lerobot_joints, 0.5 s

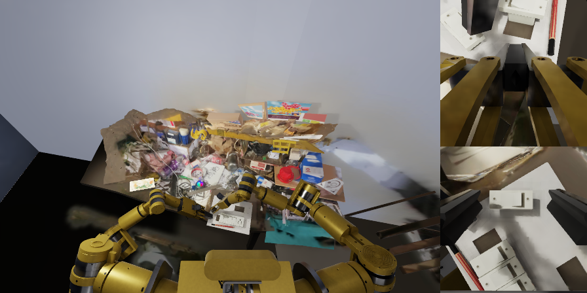R joints -29 93 33 -70 37 86 25, 439 57 55, 31 32 -90, 73 -69 1, 71. L joints 52 68 -46 -100 -59 73 24, 377 96 21, 2 -67 -74, -100 -3 0, 0. Camera -103 50 1198, 66 -1 -75, 0 -100 1
{"right_j1.pos": -28.8, "right_j2.pos": 93.2, "right_j3.pos": 33.4, "right_j4.pos": -70.4, "right_j5.pos": 36.9, "right_j6.pos": 85.8, "right_j7.pos": 25.0, "right_grip.pos": 78, "left_j1.pos": 52.2, "left_j2.pos": 68.4, "left_j3.pos": -46.1, "left_j4.pos": -99.6, "left_j5.pos": -59.3, "left_j6.pos": 73.3, "left_j7.pos": 23.8, "left_grip.pos": 0}

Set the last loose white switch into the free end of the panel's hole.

{"right_j1.pos": -29.4, "right_j2.pos": 93.9, "right_j3.pos": 33.1, "right_j4.pos": -69.0, "right_j5.pos": 36.3, "right_j6.pos": 84.5, "right_j7.pos": 24.6, "right_grip.pos": 77, "left_j1.pos": 52.2, "left_j2.pos": 68.4, "left_j3.pos": -46.1, "left_j4.pos": -99.6, "left_j5.pos": -59.3, "left_j6.pos": 73.3, "left_j7.pos": 23.8, "left_grip.pos": 0}
